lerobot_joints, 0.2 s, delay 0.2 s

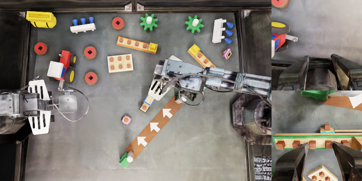R joints -18 14 14 -2 61 -163, 125 -96 60, 2 -1 -100, -84 54 -2, 45. L joints 6 -27 42 1 74 -4, 25 272 140, 0 0 -100, -99 -13 0, 45. Camera -6 -8 861, 12 1 -99, 0 -100 -1
{"right_j1.pos": -17.6, "right_j2.pos": 14.2, "right_j3.pos": 14.3, "right_j4.pos": -2.2, "right_j5.pos": 61.2, "right_j6.pos": -162.5, "right_grip.pos": 70, "left_j1.pos": 5.7, "left_j2.pos": -26.9, "left_j3.pos": 42.5, "left_j4.pos": 0.7, "left_j5.pos": 73.7, "left_j6.pos": -3.5, "left_grip.pos": 69}

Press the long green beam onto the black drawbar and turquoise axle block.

{"right_j1.pos": -18.3, "right_j2.pos": 11.2, "right_j3.pos": 12.1, "right_j4.pos": -1.6, "right_j5.pos": 65.3, "right_j6.pos": -159.5, "right_grip.pos": 0, "left_j1.pos": 5.7, "left_j2.pos": -26.9, "left_j3.pos": 42.5, "left_j4.pos": 0.7, "left_j5.pos": 73.6, "left_j6.pos": -3.5, "left_grip.pos": 70}
